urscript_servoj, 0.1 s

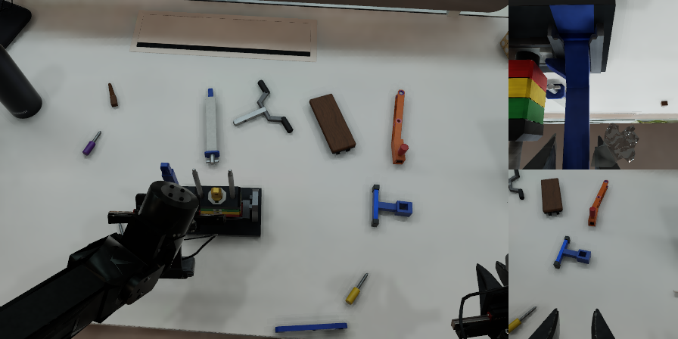R joints -4 45 42 -31 -11 -9, 283 -289 210, 80 14 -58, 17 -99 0, 23. L joints -31 98 58 -9 -23 156, 409 138 89, 70 2 -71, -2 100 0, 26. Camera 149 0 765, 42 2 -91, 5 -100 0
servoj([-0.0757, 0.7795, 0.7280, -0.5431, -0.2005, -0.1508]) # right
rq_move(190) # right
servoj([-0.5421, 1.7081, 1.0183, -0.1602, -0.4008, 2.7299]) # left
rq_move(180) # left

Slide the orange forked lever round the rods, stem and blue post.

rq_move(193) # right
servoj([-0.5662, 1.6428, 1.0019, -0.2216, -0.4179, 2.7041]) # left
rq_move(178) # left
